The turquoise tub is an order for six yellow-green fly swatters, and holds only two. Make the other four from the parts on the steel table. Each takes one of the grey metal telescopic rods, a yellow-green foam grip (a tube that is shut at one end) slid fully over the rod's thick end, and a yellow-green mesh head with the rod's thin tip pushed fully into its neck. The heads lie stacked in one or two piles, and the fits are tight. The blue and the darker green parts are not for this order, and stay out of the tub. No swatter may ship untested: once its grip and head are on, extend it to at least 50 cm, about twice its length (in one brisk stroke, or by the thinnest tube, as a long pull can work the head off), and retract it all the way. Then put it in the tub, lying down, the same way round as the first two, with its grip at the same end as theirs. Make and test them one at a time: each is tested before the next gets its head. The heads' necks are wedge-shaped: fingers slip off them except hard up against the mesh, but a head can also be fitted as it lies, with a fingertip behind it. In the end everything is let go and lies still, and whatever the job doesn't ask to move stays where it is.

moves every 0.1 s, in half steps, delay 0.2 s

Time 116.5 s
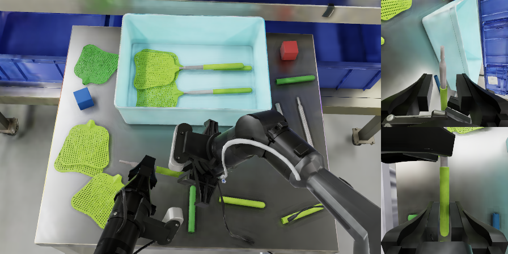C566 R502687308452588499487492401012 L485682311521544587529412538034

R551528515513474483490 L455504489477474486500
R542528521516468477490 L468518500471468482494
R540532521516464473490 L478520505468468478494
R540534521514464471490 L483522509468468478493
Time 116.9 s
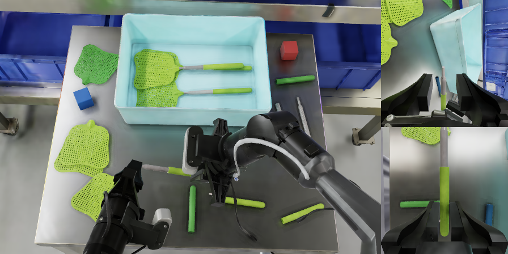C566 R509690311456590502497500400012 L479680308514551585518415549032

R537536520514464469490 L487526509466468478500
R537534520514462469490 L495528508466472476495
R537534520516462469490 L498530506466474474500
R537534518516462469490 L502530506466474472495
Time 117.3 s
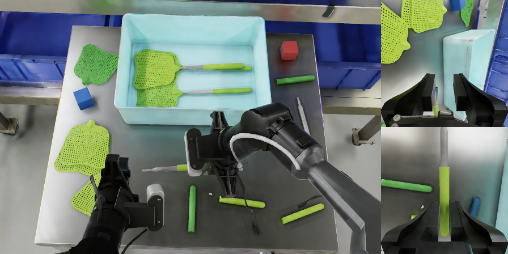C566 R513693315467594504512509401012 L474682311504561579499421561025

R539534519516462469490 L507530508466474472500
R531524512510472477490 L509530507466474470495
R520516507505482486490 L511528507468476470500
R514508503501492490490 L513528507468476468495
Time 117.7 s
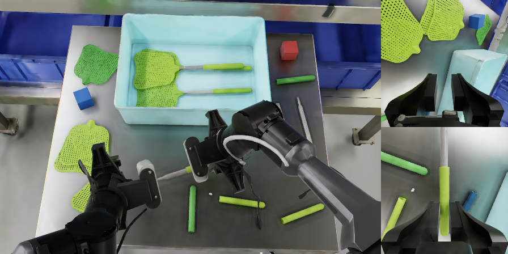C566 R517698318478597507532514406012 L470686312497574568477434571019

R512506501501496492490 L517524509470476466500
R512506499501496492490 L519524511470476464495
R512508499499496492490 L521522513471476464500
R512506497500498494490 L523520514471474462500
